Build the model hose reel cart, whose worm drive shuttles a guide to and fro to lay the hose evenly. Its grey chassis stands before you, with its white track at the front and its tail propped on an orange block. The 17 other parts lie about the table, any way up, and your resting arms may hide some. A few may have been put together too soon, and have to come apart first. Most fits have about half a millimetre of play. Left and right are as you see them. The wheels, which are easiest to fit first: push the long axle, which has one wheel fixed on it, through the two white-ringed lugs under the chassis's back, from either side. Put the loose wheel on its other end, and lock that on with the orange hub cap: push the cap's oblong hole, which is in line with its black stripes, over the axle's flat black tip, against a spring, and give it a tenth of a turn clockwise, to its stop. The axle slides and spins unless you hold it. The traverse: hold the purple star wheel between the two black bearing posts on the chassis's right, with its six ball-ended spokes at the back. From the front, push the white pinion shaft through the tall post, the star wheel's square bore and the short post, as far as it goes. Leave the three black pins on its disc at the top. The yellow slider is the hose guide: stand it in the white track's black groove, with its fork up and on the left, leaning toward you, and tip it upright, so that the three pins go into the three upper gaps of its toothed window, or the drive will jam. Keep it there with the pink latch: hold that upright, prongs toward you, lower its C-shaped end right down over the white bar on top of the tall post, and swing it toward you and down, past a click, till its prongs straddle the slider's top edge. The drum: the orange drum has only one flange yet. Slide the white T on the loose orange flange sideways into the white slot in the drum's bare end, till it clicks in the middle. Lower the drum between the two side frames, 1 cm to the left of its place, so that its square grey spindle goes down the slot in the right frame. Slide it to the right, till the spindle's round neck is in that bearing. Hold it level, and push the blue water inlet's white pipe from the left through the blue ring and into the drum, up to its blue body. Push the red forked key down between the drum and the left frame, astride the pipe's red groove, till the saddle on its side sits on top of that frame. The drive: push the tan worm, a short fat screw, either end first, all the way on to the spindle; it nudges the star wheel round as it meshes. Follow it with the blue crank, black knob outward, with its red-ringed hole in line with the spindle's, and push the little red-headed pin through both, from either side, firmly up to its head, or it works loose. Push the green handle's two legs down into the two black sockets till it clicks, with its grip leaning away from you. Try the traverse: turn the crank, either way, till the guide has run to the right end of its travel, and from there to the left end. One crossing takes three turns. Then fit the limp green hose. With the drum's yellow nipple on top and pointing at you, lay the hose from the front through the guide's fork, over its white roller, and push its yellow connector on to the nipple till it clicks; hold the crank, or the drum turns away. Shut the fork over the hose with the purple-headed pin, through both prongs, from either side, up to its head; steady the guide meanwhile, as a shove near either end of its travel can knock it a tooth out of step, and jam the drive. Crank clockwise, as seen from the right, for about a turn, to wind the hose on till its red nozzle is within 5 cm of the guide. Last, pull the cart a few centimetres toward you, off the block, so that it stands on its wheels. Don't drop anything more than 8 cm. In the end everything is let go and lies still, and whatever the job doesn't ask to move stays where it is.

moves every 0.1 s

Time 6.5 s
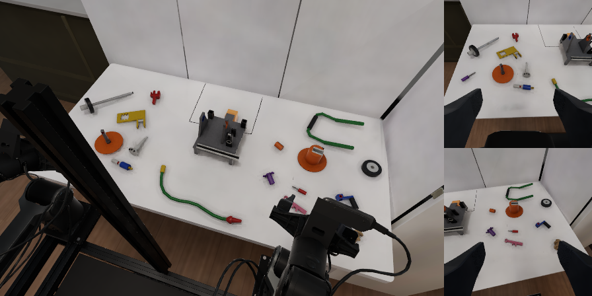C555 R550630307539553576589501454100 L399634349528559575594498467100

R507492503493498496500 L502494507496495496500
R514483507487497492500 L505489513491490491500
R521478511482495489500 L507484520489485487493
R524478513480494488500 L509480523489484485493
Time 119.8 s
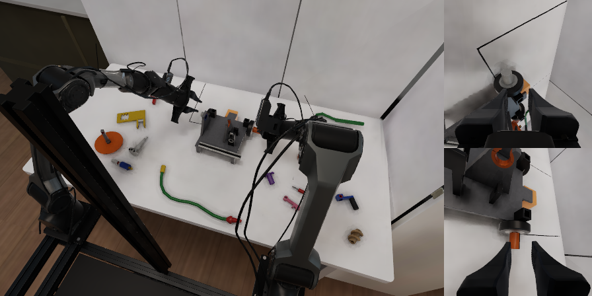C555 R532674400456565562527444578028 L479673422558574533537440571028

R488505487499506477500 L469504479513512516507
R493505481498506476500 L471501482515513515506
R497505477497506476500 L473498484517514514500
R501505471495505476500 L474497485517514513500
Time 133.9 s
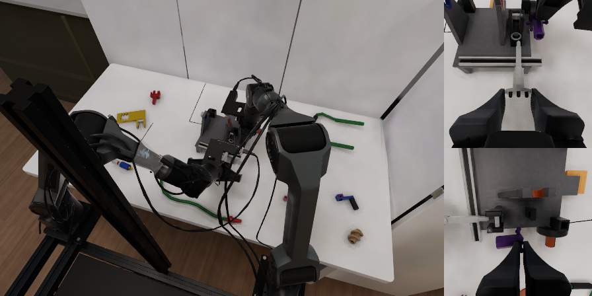C555 R520672390492598519537485592006 L500679362527572564593499462035

R503501513504503504495 L500499503
R503501511503502502495
R502501508502502501495
R503501507
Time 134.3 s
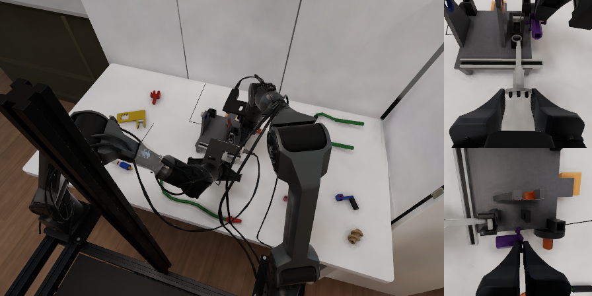C555 R520672391490597521538484591006 L500678363527572565593499463035

R503501507
R503501507
R503501506
R502500504
R501500502
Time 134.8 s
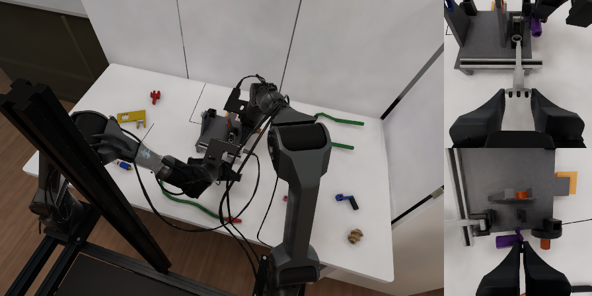C555 R520673393490597522539483590006 L500678363527572565593499463035

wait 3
R497500500
R494500501
R491500502
R491500501
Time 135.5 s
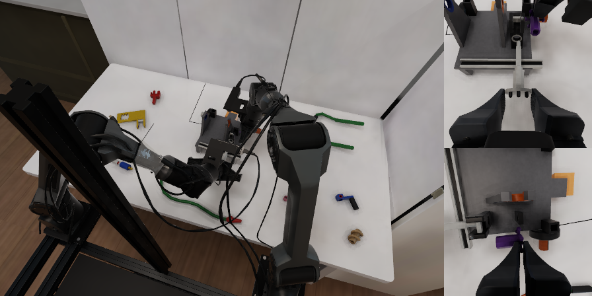C555 R520673394490597523540483590006 L500678363527572565593499463035

R490500500
R490500500
R490500500
R488499501
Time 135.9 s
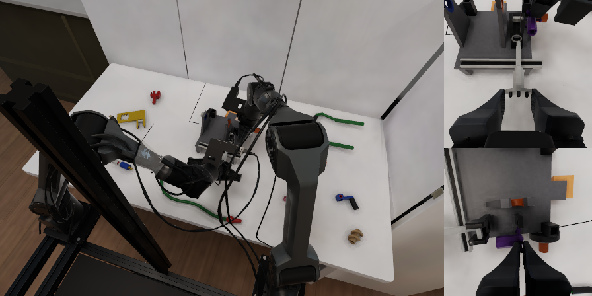C555 R519673394490597523541483590006 L500678363527572565593499463035

R485499501
R484499502500498501495
R500500500500500500495
R500500500
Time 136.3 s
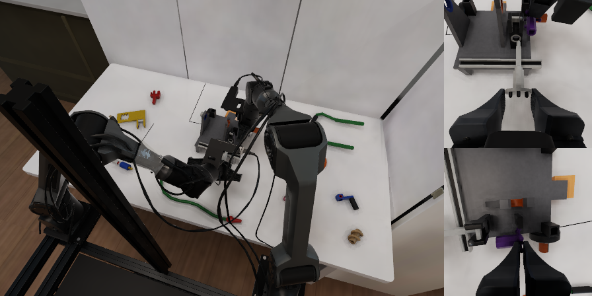C555 R519673395491597522541484590006 L500678363527572565593499463035

hold
R497500500
R492499500
R487499501
R485499502500499501495
R483499502
R481498502500498502495
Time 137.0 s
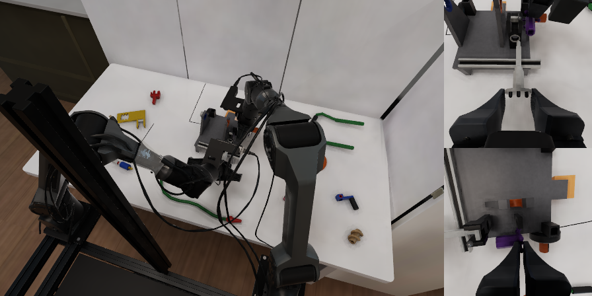C555 R518673395492597521542484590006 L500678363527572565593499463035

R479498502
R478498502
R478498502
R480497501
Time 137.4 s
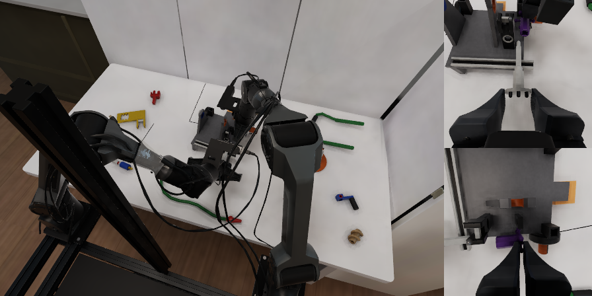C555 R515673396491597521541485590006 L500678363527572565593499463035

R484497501
R486498500
R488498500
R488497500
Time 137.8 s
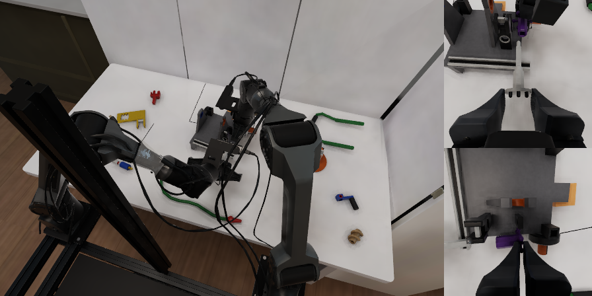C555 R514673396491597521541485590006 L500678363527572565593499463035

R488498500
R489498500
R492498500
R496498501
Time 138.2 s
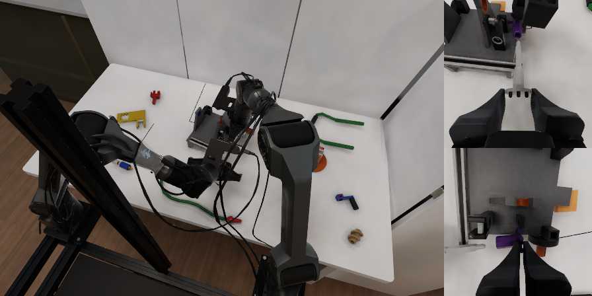C555 R512673395490597521540485590006 L500678363527572565593499463035

hold
hold
hold
hold
R498499500500503502495
